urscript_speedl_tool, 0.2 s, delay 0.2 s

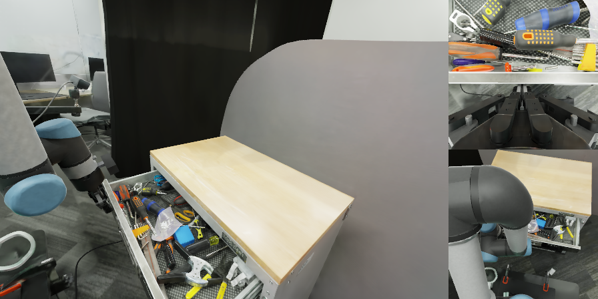R -343 454 485, 18 97 16, 65 0 -76, 1. Camera 383, 4 40 91, 100 -9 0

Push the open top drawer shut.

speedl(in_tool([0.061, -0.001, 0.012, -0.01, 0.12, 0.00]), a=5)
rq_move(255)
